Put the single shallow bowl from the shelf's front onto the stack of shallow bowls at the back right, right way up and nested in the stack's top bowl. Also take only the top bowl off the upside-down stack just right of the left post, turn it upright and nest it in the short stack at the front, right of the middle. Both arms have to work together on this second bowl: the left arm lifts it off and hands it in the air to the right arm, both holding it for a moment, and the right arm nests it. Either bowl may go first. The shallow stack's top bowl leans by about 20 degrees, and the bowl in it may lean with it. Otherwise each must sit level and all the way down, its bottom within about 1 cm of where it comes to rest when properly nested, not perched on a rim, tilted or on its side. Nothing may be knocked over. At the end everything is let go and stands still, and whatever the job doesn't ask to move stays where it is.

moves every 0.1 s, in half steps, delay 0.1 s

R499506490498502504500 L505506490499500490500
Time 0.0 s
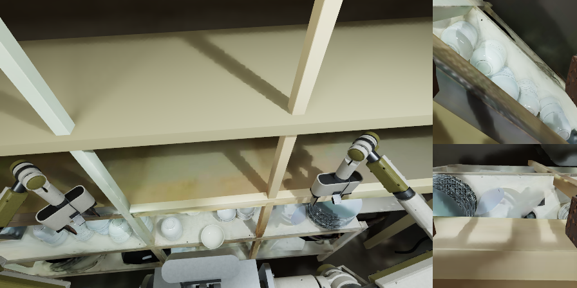C550 R602709347502600499400502491084 L367709329500600500432500426084

R501510483497504508500 L507514481498502483500
R501514480495504510500 L507516478499502480500
R503512485497504508500 L506512482498502483500
R501512486497504508500 L506514482498500483500
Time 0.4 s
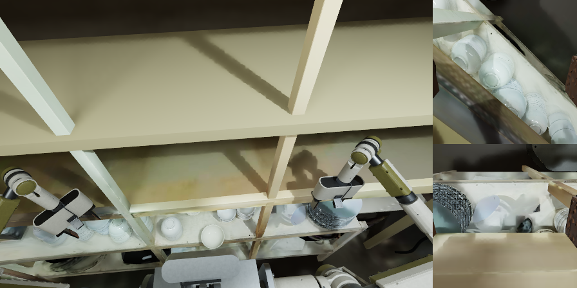C550 R602712343497600496400496493084 L369711325514599500432509427084

R500514484495504510500 L509518479499500480500
R501516483495504510500 L507520478497502479500
R501512489498504507500 L504514483497502484500
R502512490497504508500 L507516486497500484500
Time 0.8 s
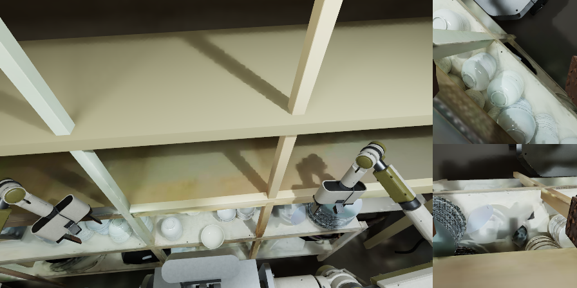C550 R602715339491599492401490496084 L371714322528596499434519427084

R501516489495506510500 L510520484499500480500
R499518487495506510500 L508522482499500477500
R501512492498504507500 L505516488498500486500
R502512493498504507500 L505516488498498486500
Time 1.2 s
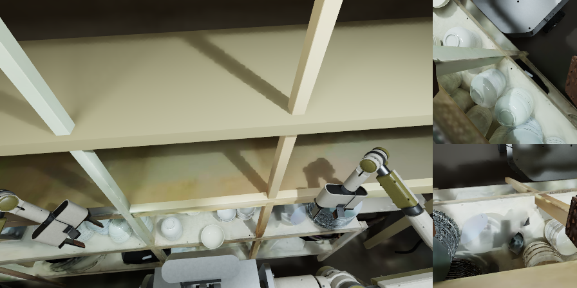C550 R602719336485598489401485500084 L373717319541591500437528427084

R499518490495506510500 L512522487497498479500
R499520490495506510500 L511524485497498479500
R500512494497504505500 L505516488498500486500
R500514494497504505500 L506518489498500486500
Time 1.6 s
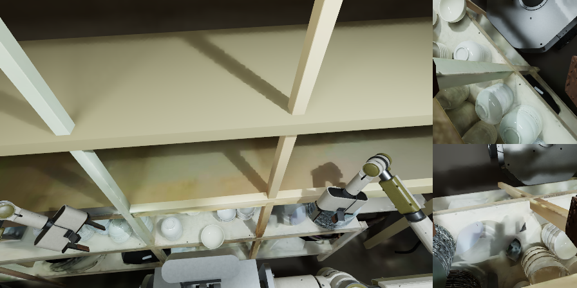C550 R601722334479597487402479504084 L375721317553585500443536426084

R499518493495506510500 L511522491499498480500
R501520492495506510500 L511524488496498477500
R502514496498504507500 L508518491497498484500
R500514494498504507500 L508520491497498487500
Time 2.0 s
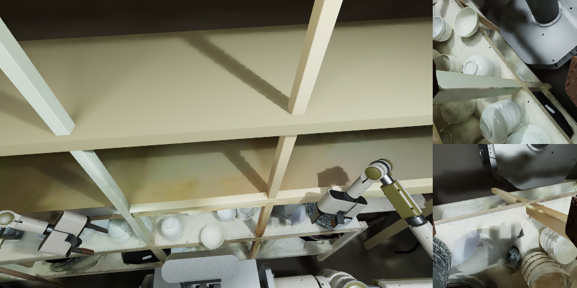C550 R601726332473595484404474509084 L378725316565576500449543425084

R499518493497506508500 L512524490497498481500
R499520493494508508500 L514526488497496479500
R502514496495506507500 L511520491497498484500
R502514496497504505500 L511520491495498485500
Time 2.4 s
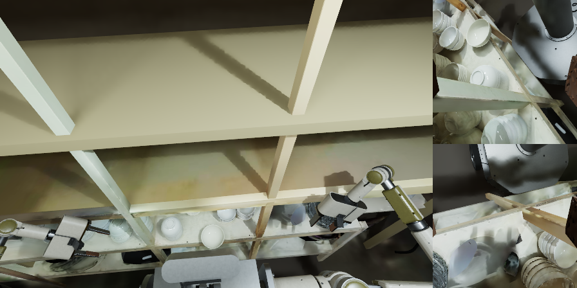C550 R601731329467592482406469514084 L380729314575566502459550424084

R499518496498506507500 L513522494497496481500
R499520493497508508500 L515526493497494481500
R500518494495506507500 L513522494497496484500
R500516497497506505500 L513522494497496484500
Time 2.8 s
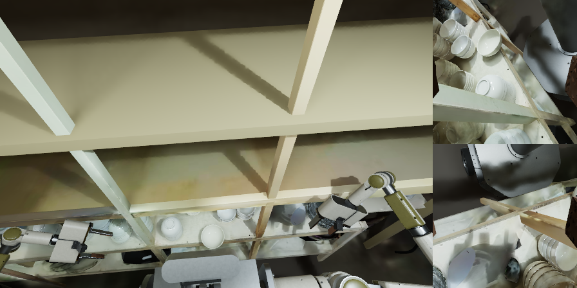C550 R600734328462590481408465519084 L383733314583556505468554422084

R499518496497506505500 L516524497497494484500
R500520494495506507500 L516524497496494483500
R500518494495506507500 L516522497497496481500
R499518496497506505500 L517524498497494484500
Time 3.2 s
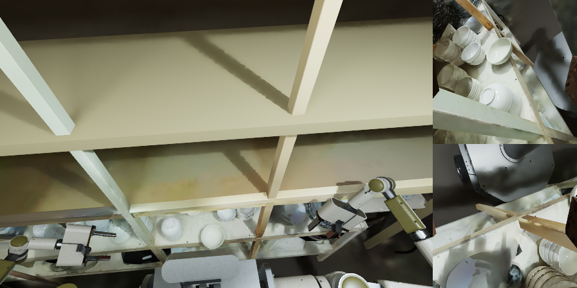C550 R600738326457588479411462524084 L386737315589545508479557420084

R500520497497508505500 L519526497495494485500
R502518496497508505500 L519524497497494484500
R499518496497506505500 L518524500498494483500
R499512498 L513516497498496489500
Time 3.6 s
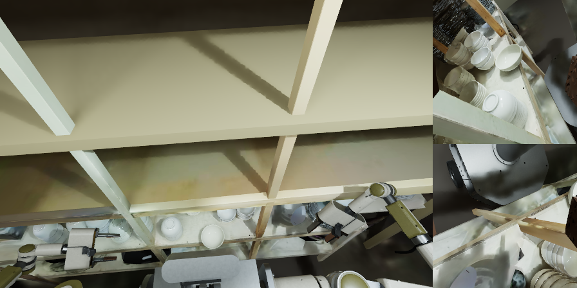C550 R599743325452585479414459530084 L390742316593534514490558419084

R500514497497504503500 L513516497496496490500
R499518498497508505500 L517520501498494486500
R499520498495508504500 L518522500497492484500
R499520496495506504500 L518522500497492484500
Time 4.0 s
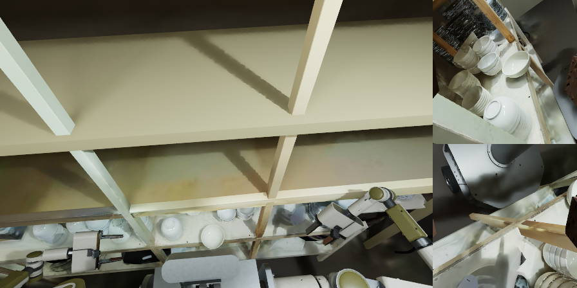C550 R598746323449583478416457534084 L393746317595526518500558418084

R500514497 L514518498498494489500
R499516498497506503500 L514516498499494490500
R496520501497508503500 L518518500499492487500
R497522497495506504500 L521522500498490486500
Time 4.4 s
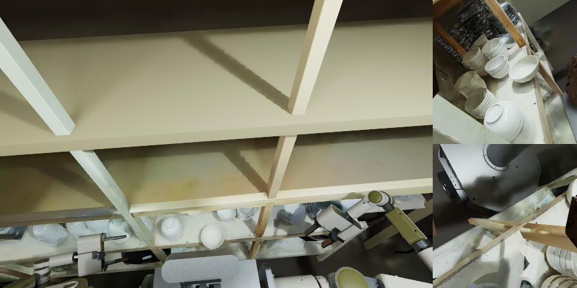C550 R597750322446581478419457539084 L395749317595517524510557418084

R497522497495506504500 L521522500498490486500
R499516498497506503500 L514516498498494489500
R497516500497506503500 L514516498499494490495
R493522501496506501500 L520518501499490487495
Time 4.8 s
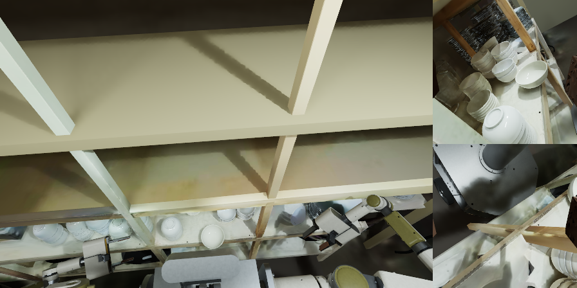C550 R596754321443579478422456544084 L399753318595509531521555419083

R493526498496506501500 L521520500498488486500
R493526498496506501500 L521520500499488487500
R497516500 L514514498499492490500
R494516500497504503500 L514512498499492490500
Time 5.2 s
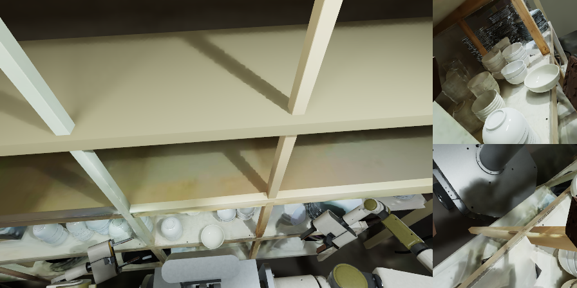C550 R595759320441578478424457549084 L402757319592501539533552421081

R491522502496506501500 L518516500499488490500
R492526499496506501500 L521518500498488489500
R490524501496506501500 L521518500499488487500
R494516500 L516512500499492490500
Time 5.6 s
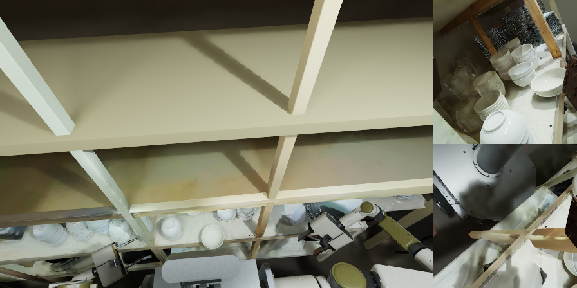C550 R592764320439576477427458554084 L406761320588494547543549424081

R494516502497504500500 L516512500498492491495
R490522504496506501500 L517516501499486490495
R489524502496506501500 L520516501499486490500
R490524501497506500500 L521516503498486489500
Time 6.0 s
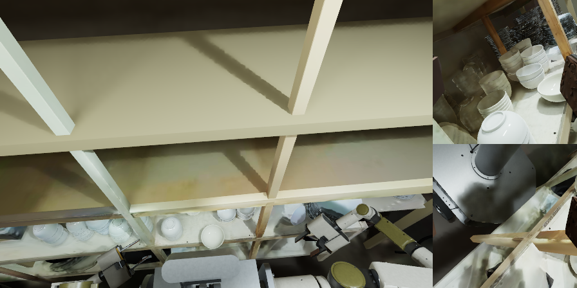C550 R589768319438575477429459557084 L409764320583489554553545428077

R494516502 L514510501499490493500
R494516502497502500500 L516510500499490493500
R489520502497504500500 L518512503499486490500
R487524503497506500500 L521514503496486490500
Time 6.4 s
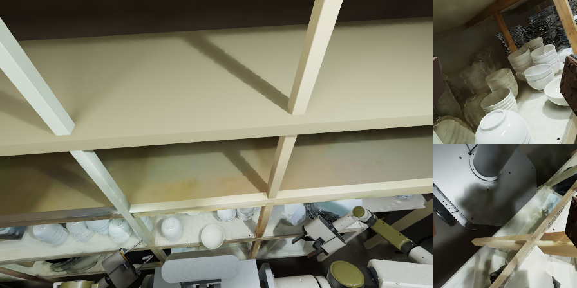C550 R587772319437574477431461561084 L412767321577485562562541433077

R487524503497506500500 L520514504496486490500
R491516502 L514508501499490493500
R493516504497502500500 L514508501500490494495
R488520505497504500500 L515510505499486493495
